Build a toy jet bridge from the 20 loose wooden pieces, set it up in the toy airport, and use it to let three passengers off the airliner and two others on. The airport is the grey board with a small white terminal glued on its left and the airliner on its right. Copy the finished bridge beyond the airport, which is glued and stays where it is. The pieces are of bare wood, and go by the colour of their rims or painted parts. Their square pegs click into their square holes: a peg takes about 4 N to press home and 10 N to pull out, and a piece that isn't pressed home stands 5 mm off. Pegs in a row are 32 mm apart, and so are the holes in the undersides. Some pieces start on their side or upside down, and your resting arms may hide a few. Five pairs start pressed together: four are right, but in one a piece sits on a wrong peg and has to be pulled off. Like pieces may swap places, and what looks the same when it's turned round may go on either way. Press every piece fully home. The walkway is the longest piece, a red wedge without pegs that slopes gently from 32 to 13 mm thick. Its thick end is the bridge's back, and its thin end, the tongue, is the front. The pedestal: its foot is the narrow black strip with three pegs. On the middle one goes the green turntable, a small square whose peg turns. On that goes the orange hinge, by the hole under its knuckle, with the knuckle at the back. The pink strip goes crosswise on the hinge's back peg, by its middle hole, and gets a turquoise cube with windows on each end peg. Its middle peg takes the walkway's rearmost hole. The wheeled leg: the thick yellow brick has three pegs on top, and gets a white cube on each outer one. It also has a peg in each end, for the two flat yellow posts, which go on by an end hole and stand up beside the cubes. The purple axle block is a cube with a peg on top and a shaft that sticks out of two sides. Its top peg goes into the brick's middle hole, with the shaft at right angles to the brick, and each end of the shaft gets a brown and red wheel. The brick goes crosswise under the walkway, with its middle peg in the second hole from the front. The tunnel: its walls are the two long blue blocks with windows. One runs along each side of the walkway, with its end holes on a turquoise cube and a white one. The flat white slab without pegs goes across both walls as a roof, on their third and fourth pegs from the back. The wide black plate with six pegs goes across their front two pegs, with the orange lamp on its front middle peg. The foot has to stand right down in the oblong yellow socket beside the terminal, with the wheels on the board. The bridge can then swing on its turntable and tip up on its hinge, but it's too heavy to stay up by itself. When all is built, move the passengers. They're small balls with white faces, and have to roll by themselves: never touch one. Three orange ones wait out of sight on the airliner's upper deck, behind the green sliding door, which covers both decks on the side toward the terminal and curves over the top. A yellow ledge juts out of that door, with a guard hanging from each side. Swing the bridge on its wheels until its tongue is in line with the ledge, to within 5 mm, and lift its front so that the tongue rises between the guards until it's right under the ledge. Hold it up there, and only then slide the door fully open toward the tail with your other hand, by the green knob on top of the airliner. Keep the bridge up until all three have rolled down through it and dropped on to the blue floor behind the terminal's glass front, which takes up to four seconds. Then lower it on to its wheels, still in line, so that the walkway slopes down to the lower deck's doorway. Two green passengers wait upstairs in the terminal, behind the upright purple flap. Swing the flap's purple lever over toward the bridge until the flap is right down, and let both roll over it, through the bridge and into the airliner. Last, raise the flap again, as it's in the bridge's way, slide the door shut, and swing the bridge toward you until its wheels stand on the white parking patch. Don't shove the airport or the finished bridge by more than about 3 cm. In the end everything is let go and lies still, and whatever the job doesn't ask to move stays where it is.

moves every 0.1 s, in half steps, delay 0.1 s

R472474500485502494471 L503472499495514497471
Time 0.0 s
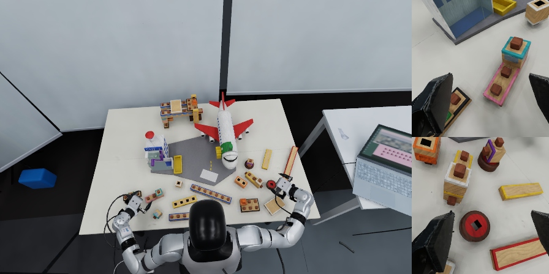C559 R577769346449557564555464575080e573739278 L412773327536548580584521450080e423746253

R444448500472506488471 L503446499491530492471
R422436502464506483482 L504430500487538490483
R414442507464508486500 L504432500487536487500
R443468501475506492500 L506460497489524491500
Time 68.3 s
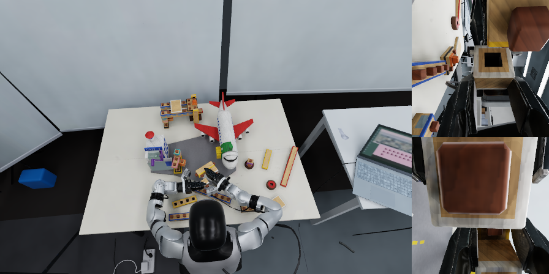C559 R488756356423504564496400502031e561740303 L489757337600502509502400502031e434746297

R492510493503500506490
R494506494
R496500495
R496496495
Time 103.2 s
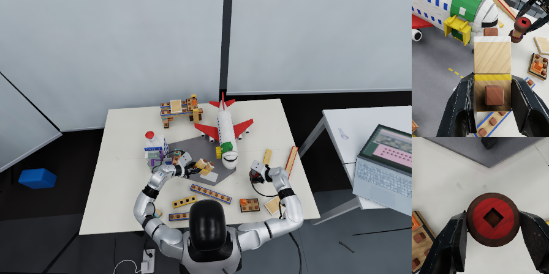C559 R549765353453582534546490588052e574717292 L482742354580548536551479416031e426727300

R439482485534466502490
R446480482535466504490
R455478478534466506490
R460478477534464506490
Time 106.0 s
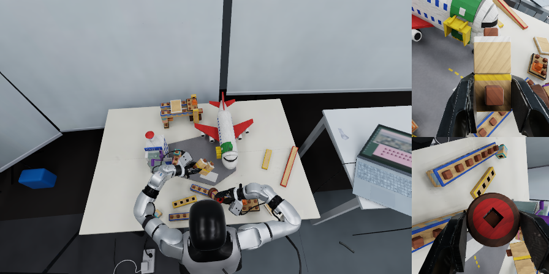C559 R502755319419559495442422523052e573727292 L482742354580548536551479416031e426727300

R451520524520488486490
R439514532530484485490
R448518532531486479490
R457518533532490477490
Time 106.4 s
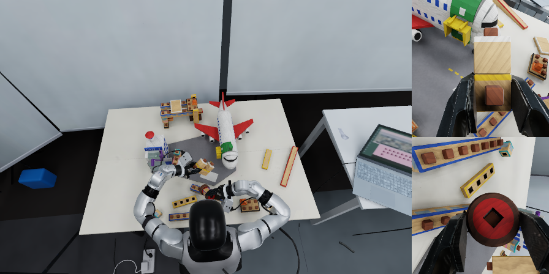C559 R493757323424565497435424504052e566733302 L482742354580548536551479416031e426727300

R458514531532490477490
R464512530533492475490
R467510529533492475490
R472508528533494475490
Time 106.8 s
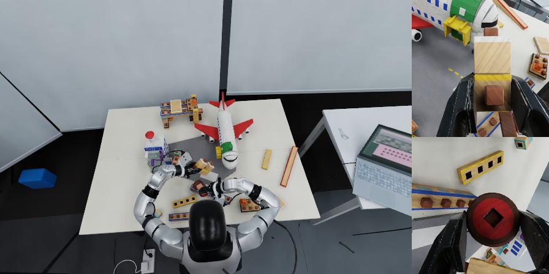C559 R485758329434575507426435483052e558734310 L482742354580548536551479416031e426727300

R472506528533494475490
R472504528533494475490
R472502528533494475490
R475502527534496474490
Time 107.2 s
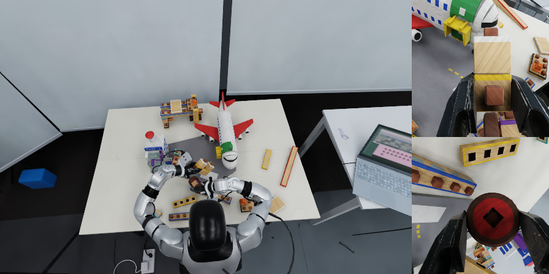C559 R480758333444581519419452466052e550732316 L482742354580548536551479416031e426727300

R478502526533496475490
R484502519524498484490
R495498520516500489490
R498494520512500491490
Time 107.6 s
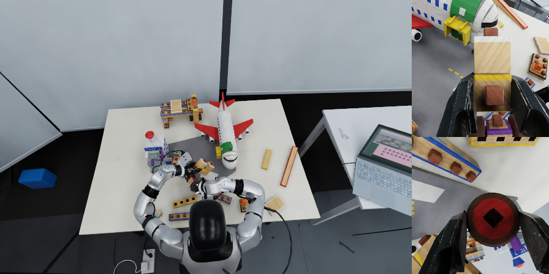C559 R476758336454583532415470456052e543730320 L482742354580548536551479416031e426727300

R498490520514498492490
R496492514511498493490
R502492513506498497490
R506490510
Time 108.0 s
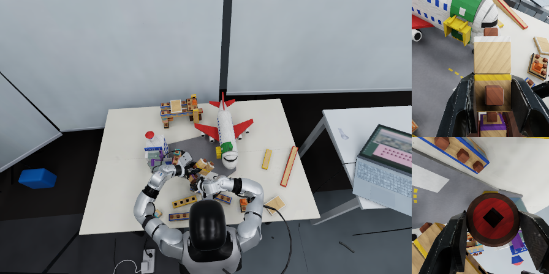C559 R476757339458583537414478453052e541728321 L482742354580548536551479416031e426727300

R509488512e511478502
R505488508e508480502
R499494502
R495500497
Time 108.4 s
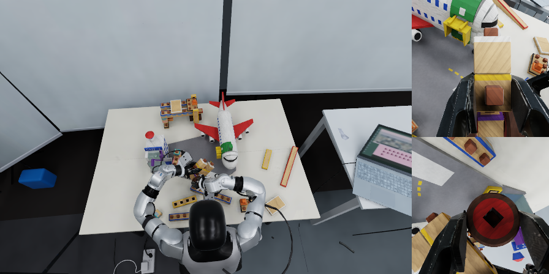C559 R478756341459582539414479453052e543725321 L482742354580548536551479416031e426727300

R497496498
R497496498
R496496500
R496496500
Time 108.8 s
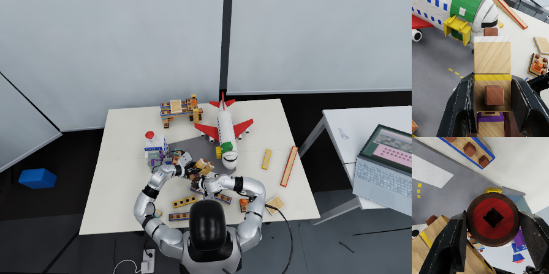C559 R478756341458582538414479453052e543725321 L482742354580548536551479416031e426727300

R497496501
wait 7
R500500500499502502490
R499500502
R499500502497504505490
R499502502495504504490
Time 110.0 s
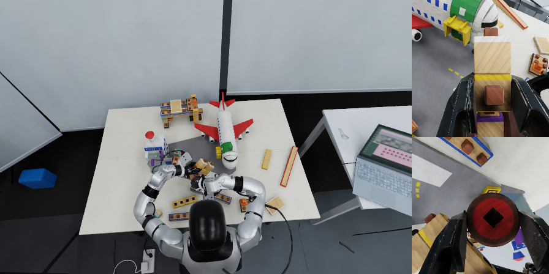C559 R477755341457582538414477454052e543725321 L482742354580548536551479416031e426727300

R502500504
R506498506
R509496505
R510496506
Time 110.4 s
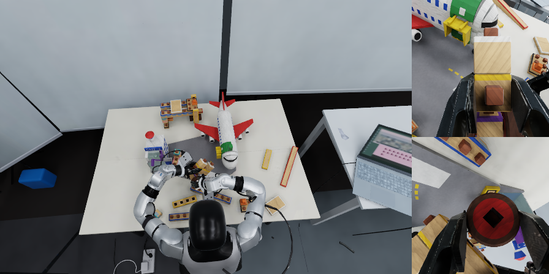C559 R477755342456582537414475455052e543725321 L482742354580548536551479416031e426727300

R509496505
R506496506
R506496506
R506496506
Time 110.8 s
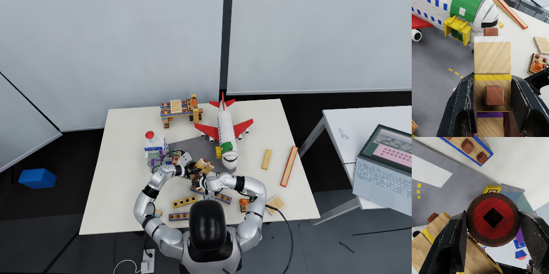C559 R478755342456582537414475455052e544725321 L482742354580548536551479416031e426727300

R508496507
R509496508
R508496507
R505498503
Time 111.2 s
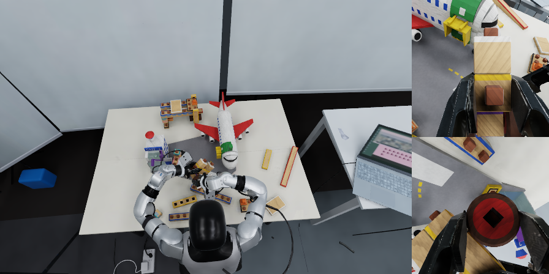C559 R479754343456582537414475455052e544724321 L482742354580548536551479416031e426727300

R503498502
R503498502
R502498504
R502500504
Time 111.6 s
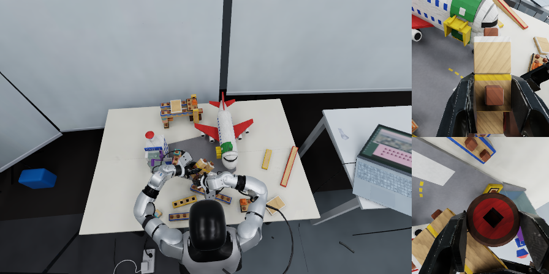C559 R479754343456582537414475455052e545724321 L482742354580548536551479416031e426727300

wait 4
R506498506503502499490 L496506500497498501490
R512496512504504498490 L492512498496498502490
R512496514505506496490 L492514498495498504490
R514494515505506496490 L489518498495498504490
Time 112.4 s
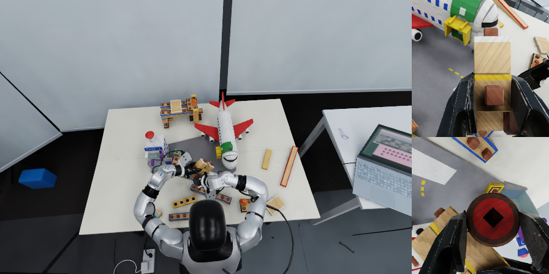C559 R480754343457582538414475455052e545724321 L482742354580548536551479416031e426727300

R515494518506508497490 L486522496492496505490
R518494520508510495490 L484524495491496507490
R519492523508510495490 L482526494489496507490
R517494522508510495490 L484526495490496506490
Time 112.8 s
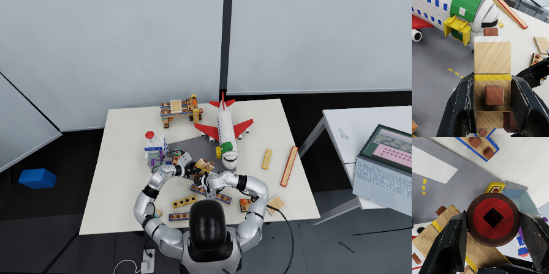C559 R481754344457582538414476455052e545723321 L482743354580548536551479416031e426727300

R516494521506508494490 L484524495491496507490
R516494521505510496490 L486524496491496507490
R515496518505510496490 L484524495491496507490
R516496516505510496490 L485524494490496506490
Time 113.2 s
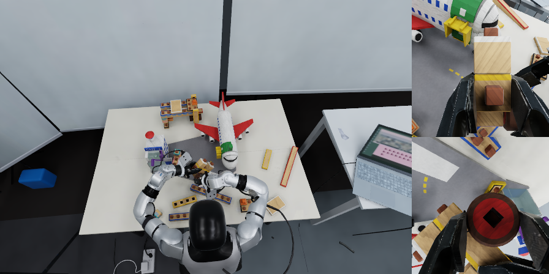C559 R481753344458582539414477455052e545723321 L482742354580548536551480416031e426727300

R515496518505508496490 L485524494490496506490
R516496516505508496490 L485524494490496506490
R516498516505508496490 L485526494490496506490
R511498513504506498490 L489520496492496505490
R508498510 L492514498495498504490
R504498505501504498490 L494510499496498502490
R502500501500502500490 L497504498497500501490
R500500500500500500490 L501500498498500499490
R498500499 L501498498
R498500499500500500521
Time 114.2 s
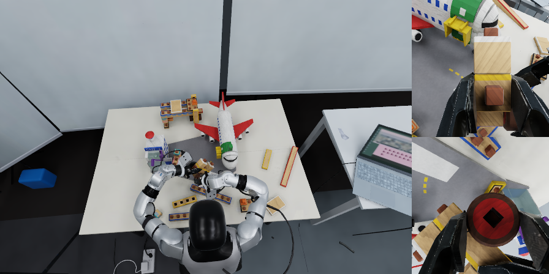C559 R481753344458582539414476455052e545723321 L482742354580548536551480416031e426727300

R500500500500500500521
R500502500500500500516
hold
hold
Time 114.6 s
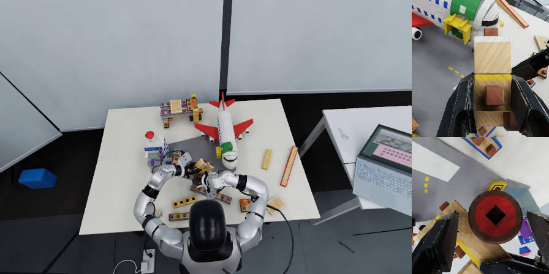C559 R481753344458582539413477456071e546723321 L482743354579549536551479417031e426727300

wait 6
R512478488
R522456478
R526446471493500512500
R521452473487502522500
